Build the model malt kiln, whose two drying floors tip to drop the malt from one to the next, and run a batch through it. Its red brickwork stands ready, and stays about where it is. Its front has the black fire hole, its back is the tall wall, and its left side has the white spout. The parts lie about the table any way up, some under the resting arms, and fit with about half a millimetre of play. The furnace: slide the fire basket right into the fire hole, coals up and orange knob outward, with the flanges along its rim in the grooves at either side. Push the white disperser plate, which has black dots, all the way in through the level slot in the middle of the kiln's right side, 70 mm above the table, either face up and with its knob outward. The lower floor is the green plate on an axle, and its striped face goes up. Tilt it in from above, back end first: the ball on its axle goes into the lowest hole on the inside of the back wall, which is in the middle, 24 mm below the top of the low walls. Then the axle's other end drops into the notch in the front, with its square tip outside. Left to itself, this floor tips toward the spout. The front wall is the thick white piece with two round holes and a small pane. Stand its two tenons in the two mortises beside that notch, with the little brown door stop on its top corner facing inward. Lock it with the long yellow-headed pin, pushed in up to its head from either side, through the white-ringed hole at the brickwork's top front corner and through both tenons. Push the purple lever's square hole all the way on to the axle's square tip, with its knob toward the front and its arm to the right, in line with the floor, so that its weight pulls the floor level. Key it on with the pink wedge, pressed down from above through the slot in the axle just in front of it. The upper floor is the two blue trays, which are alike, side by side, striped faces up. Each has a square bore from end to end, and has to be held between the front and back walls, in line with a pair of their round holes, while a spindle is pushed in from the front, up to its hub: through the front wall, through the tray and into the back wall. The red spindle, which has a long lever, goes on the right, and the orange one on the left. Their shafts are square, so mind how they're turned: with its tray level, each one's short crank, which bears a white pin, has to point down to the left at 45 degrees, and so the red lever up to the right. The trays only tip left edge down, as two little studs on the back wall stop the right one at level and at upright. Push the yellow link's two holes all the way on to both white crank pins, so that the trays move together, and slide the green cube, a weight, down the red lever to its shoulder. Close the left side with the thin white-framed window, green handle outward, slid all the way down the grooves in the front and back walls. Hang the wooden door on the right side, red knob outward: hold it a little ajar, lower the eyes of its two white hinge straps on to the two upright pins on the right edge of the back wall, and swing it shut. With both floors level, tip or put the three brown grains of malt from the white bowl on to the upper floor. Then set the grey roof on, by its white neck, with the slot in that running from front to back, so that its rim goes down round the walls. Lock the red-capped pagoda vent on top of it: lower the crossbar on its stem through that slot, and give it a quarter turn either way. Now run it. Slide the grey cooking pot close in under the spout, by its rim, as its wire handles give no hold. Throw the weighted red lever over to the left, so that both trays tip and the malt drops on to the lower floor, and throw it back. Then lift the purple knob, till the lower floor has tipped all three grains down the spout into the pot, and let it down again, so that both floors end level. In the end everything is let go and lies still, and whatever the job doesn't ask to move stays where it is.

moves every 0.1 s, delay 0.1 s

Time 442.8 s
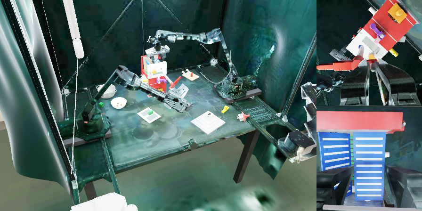C538 R500683593496597525407505465046 L520689529481519596434570473007

L495492510
L495492510502499500493
L495491507
L495491504
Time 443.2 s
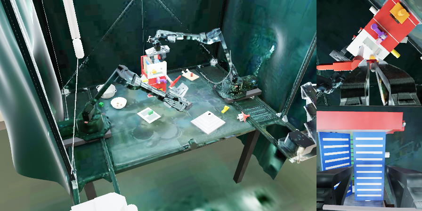C538 R500683593496597525407505465046 L520689532480518596433570474007

L496491502
L496491501
L496491501
L496491501
L497490501
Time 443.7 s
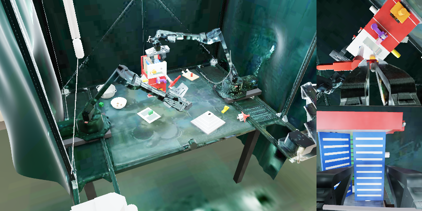C538 R500683593496597525407505465046 L519689532480517597433569474007

L497491501
L498492501
L499495501
L499497501
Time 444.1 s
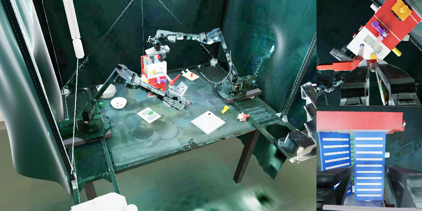C538 R500683593496597525407505465046 L519688532480517597433570474007

hold
hold
hold
hold
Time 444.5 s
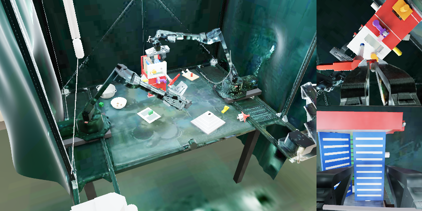C538 R500683593496597525407505465046 L519687532480517597434570474007

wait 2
R500501499 L499501503
L497501507
L496501510
L496500511
L497500508
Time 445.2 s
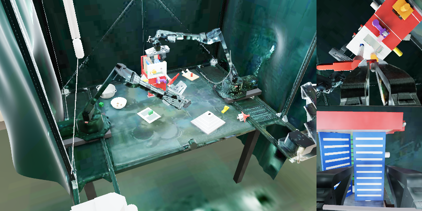C538 R499683593496597525407505465046 L517687535480517596433570474007

L498500507501501499493
L498500507
L498500507
L498500505
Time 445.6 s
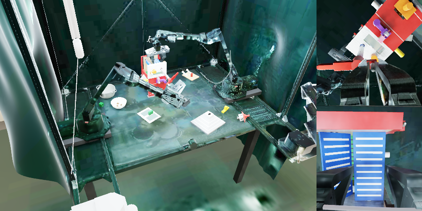C538 R499683593495597525407505465046 L516687537480516597433570475007

L499501502
hold
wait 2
R500500500 L500501502
R499499500 L500501504501500501493
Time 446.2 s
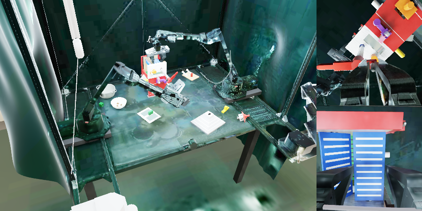C538 R499683593495597525407505465046 L516687538481516597434570475007

L499501506
L498501507
L497501507
R498499500 L497501507
